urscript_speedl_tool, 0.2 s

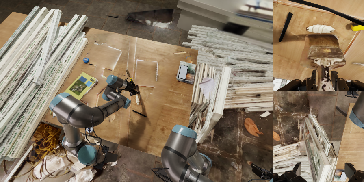R 641 836 -35, 12 88 47, -97 0 25, 88. L 7 1150 547, 63 77 7, -11 0 99, 35. Camera 1358, 0 90 43, 100 0 0

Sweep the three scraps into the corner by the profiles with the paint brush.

speedl(in_tool([0.000, 0.000, 0.000, 0.00, 0.00, 0.00]), a=5) # right
rq_move(0) # right
speedl(in_tool([0.046, 0.001, -0.038, -0.06, -0.01, -0.03]), a=5) # left
rq_move(255) # left
